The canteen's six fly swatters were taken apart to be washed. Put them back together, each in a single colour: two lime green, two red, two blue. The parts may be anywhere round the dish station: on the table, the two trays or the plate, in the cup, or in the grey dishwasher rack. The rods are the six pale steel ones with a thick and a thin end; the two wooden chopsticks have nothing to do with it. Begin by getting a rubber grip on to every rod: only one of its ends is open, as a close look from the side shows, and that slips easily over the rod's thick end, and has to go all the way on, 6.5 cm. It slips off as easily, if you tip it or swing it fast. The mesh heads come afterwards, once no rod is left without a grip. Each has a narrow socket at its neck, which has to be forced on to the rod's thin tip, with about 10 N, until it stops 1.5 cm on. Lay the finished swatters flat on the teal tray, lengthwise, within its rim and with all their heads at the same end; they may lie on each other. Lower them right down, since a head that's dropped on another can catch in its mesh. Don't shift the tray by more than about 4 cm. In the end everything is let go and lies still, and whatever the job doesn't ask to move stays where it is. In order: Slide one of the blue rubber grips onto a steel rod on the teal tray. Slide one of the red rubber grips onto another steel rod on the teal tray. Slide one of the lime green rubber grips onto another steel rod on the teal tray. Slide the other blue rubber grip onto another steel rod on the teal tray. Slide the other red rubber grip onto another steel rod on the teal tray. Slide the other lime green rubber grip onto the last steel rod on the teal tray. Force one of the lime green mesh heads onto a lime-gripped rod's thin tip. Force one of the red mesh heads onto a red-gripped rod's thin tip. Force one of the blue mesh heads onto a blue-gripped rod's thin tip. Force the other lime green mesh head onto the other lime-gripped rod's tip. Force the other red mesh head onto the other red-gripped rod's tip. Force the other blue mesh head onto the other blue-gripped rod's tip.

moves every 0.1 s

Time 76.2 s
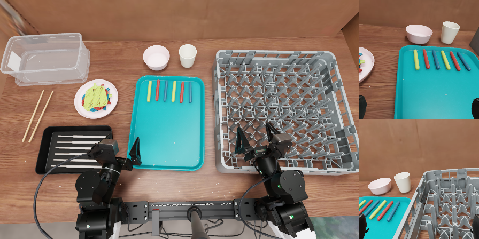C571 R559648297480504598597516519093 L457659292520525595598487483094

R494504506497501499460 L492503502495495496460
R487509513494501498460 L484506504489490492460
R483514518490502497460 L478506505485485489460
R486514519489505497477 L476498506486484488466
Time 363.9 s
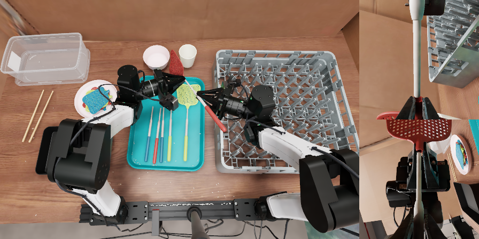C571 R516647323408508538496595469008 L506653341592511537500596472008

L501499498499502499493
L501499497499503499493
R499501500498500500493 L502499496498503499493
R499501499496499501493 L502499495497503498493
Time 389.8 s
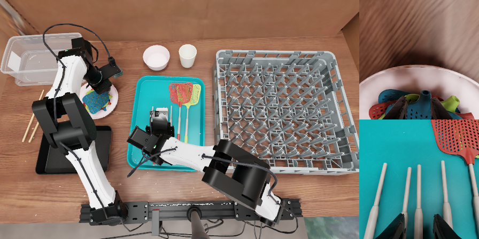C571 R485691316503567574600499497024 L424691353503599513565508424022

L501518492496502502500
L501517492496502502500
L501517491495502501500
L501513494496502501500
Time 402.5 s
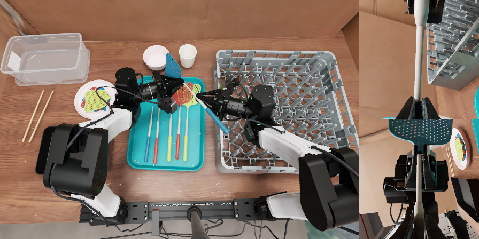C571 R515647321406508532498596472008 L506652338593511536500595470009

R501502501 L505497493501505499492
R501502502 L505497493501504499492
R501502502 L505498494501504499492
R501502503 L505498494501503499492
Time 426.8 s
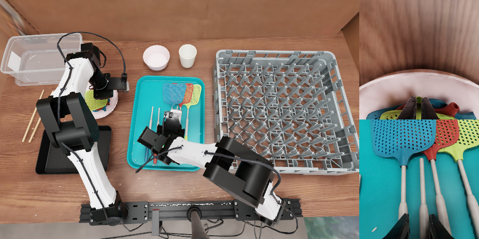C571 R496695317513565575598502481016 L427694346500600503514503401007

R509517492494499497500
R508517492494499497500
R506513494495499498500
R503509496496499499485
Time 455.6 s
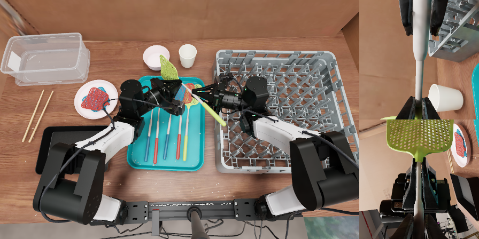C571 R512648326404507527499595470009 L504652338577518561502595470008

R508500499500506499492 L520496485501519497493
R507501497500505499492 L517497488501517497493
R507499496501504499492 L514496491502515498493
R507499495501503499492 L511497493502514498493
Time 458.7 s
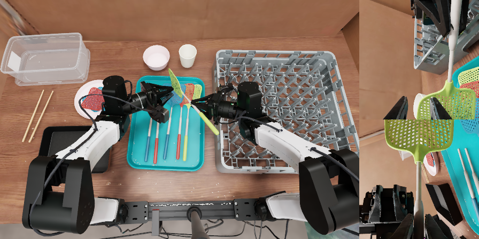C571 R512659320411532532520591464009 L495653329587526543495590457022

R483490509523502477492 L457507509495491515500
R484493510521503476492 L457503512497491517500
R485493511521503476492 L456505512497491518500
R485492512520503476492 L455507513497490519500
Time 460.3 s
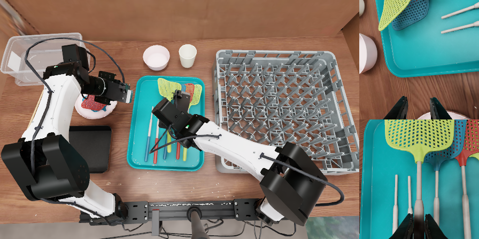C571 R492676318479580556594532490009 L450665336542586529477541412022

R487501510514506476492 L446525502484491522500
R486501509514505477492 L447526500484492522500
R485502509514505478492 L448526499484494522500
R488506509513505483492 L451529497484495523500
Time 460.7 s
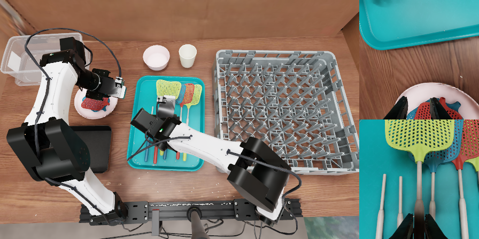C571 R488681318501578562600505492009 L440669338526595518477524406022

R490510510512505488492 L454531496484496523500
R495513508509504494492 L461535494483498523500
R497515507507503497492 L466537493483500522500
R496517506506502500492 L473529492487500518500
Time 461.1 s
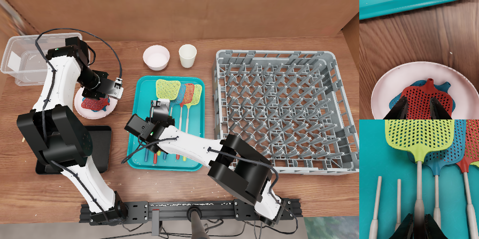C571 R486687320507573567599499490009 L431678338510599505475508403022

R499523502504502499492 L481519492491500513500
R504524498502501497492 L486509493494500510500
R506522496501500497492 L489507494495500508500
R504515497 L490508494495500507500
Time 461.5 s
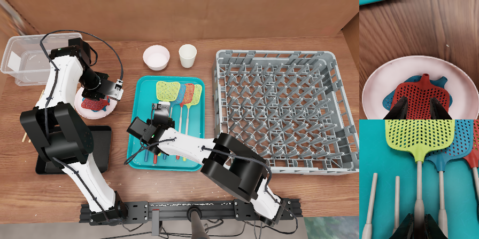C571 R486693320507573568599500490009 L429679338505600503475504403022

R503513497 L491508494495499506500
R502513498501500497492 L492507495496499505500
R503514498501500497492 L494505496497500503500
R503512497500500497492 L496502498
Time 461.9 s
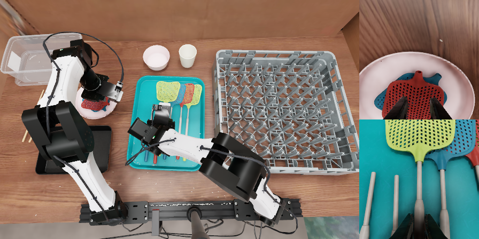C571 R486694320506572569599501489009 L427681337501600499474499403022

R503510497500500496492 L498501499
R502509497500500497492
R502509497500500497492
R502509497500500497514
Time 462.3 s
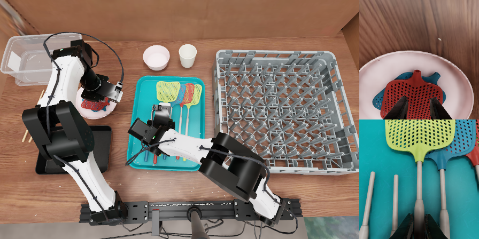C571 R486694320507572569599501489010 L427681337500600499474499403022

R503509497500500497512
R502507497500500497509
R501502498
hold
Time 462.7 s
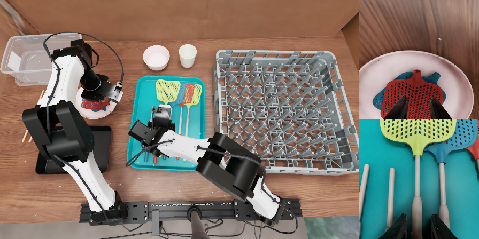C571 R486697320508572569599498490020 L427681337500600499474499403022

R501498500
R498488503
R494479506
R492470506
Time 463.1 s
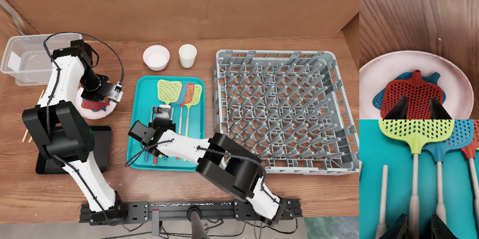C571 R488696319512573568599494490020 L427681337500600499474499403022

R491464506502500505500
R494467504502500505500
R493467504503500507500
R483468500505498508500
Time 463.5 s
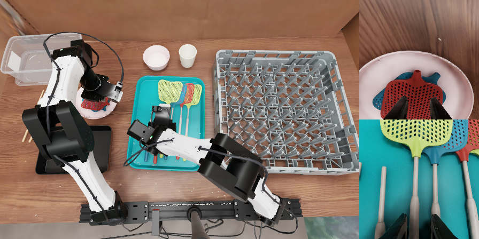C571 R488694318513573567599491490020 L427681337500600499474499403022

R477472496506497507500
R478475496505497506500
R478477498506498507500
R480479501506499507500
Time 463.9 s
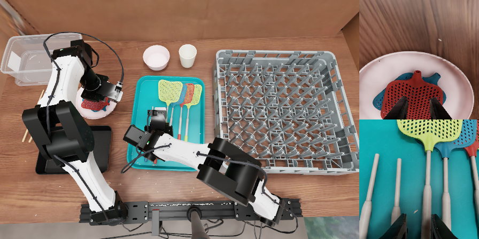C571 R485693315510572569599491494020 L427681337500600499474499403022

R480480501506499507500
R480482501505499507500
R483483503504499507500
R485486504504500506500
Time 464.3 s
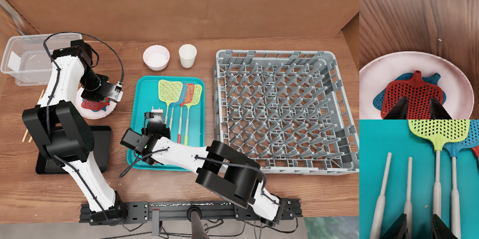C571 R482692314508570571600493496020 L427681337500600499474499403022

R487490504503500506500
R487493504503500506500
R488496504502500505500
R491497503502500503500
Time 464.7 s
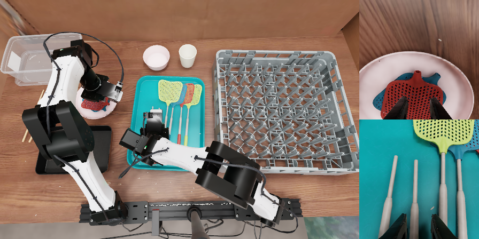C571 R480692314506569572600495496020 L427681337500600499474499403022

R492497503502500503500
R492494503502500504500
R493494503501500503500
R494494503
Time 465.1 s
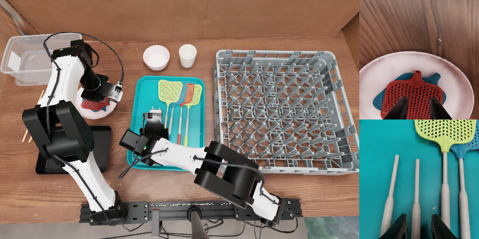C571 R480692314506569573600496496020 L427681337500600499474499403022

R494494503501500503500
R494494503
R494494502
R495495502
R496496501
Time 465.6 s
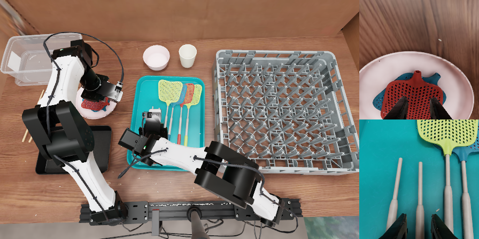C571 R479691314505568573600497496020 L427681337500600499474499403022

R498498501
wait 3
L498510502
L496520503500501501500
L495527503
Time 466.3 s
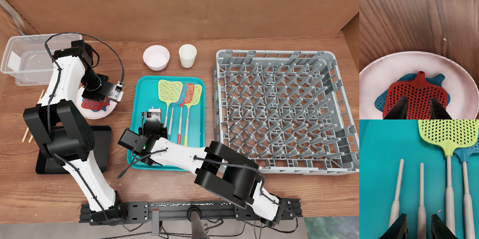C571 R479691315504568573600498496020 L427684338500600500474500403022

L496529499499502500500
L497525495498502500500
L497521494
L497518494
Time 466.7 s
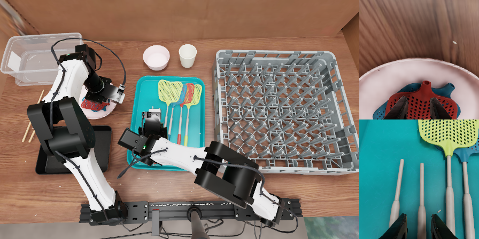C571 R479691315504568573600498496020 L427689339500600501472501404022

L497517494
L497517493
L497517493
L497516493
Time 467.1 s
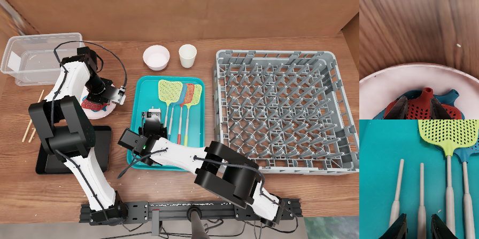C571 R479691315504568573600498496020 L427692339500600501472501404022

L497516493
L497516493
L497513493
L497510492
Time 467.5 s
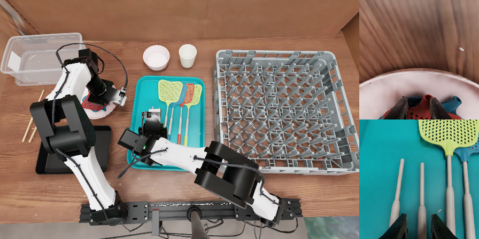C571 R478691315504568573600498496020 L427695339500600500472500404022

L497508493
L497508493
L496508494
L497507494
L497505495
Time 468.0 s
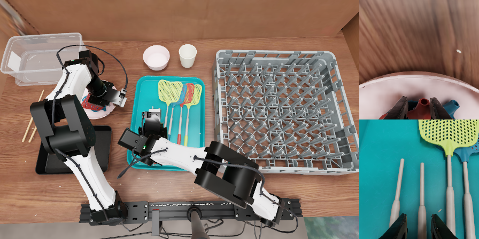C571 R478691315504568573600498496020 L427696338501600499472499404022

L497504496
L498502498
hold
hold
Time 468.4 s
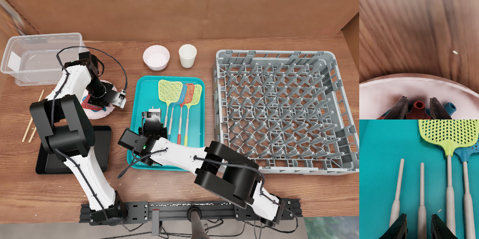C571 R478691315504568573600498496020 L426697338501600499472499404022

hold
R503507498 L499500500
R505515496 L498500500
R508522495 L499500500500500500492
R512530493498500496500 L499500500500500500492
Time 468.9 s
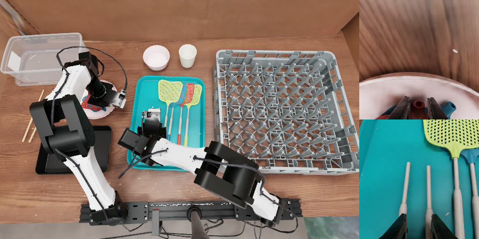C571 R477691315501566575600503496020 L426697337500600499472499404016

R512531493498500495500 L499500500500500500483
R513533493497500494500 L499500500500500500486
R513529492497500493500 L499500500500500500492
R513524493497500494500 L500500500500500500492
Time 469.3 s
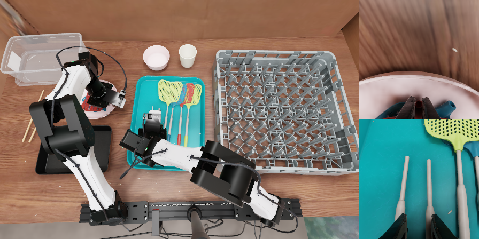C571 R477695315501567575600503496020 L426697337500600499472499404009

R512520493497500494500 L500500500500500500492
R512519493497500494500
R512519493497500494500
R512519493497500494500
R511519494498500495493
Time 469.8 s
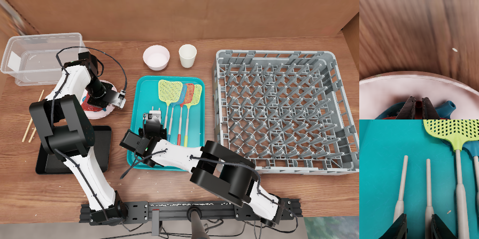C571 R477695315502566575600502496018 L426697337500600499472499404008

R510518494497500495493
R508518494496500496483
R506517494496500497487
R502517494495499499500
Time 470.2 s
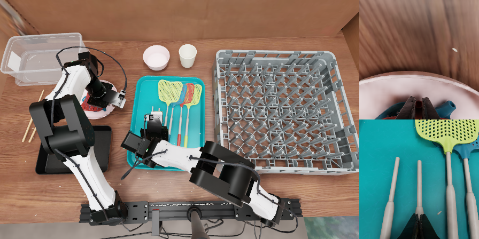C571 R479695315505564577600499494000 L426697337500600499472499404008

R501517494495499499500
R496503498495499499500 L499494503
R491490502495499499500 L499489506
R491475502495499501500 L499476506
